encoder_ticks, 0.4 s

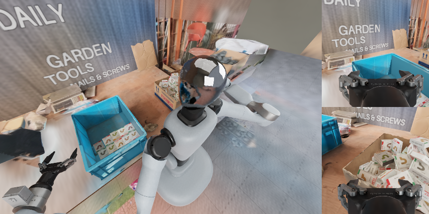R joints -145 48 111 123 55 -27 -47, 303 -437 262, 74 33 -59, 43 -90 3, 102. L joints 120 -39 -120 -91 -50 29 81, 297 564 415, 84 -48 -27, -50 -87 -1, 102. Camera -190 343 991, 52 -43 -74, -63 -77 0
395,2599,3309,3447,2679,1744,1518,102,3414,1602,685,1016,1477,2382,2974,102

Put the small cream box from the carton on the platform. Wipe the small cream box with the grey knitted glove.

435,2378,3250,3325,2623,1883,1515,94,3508,1649,689,905,1468,2301,2972,102
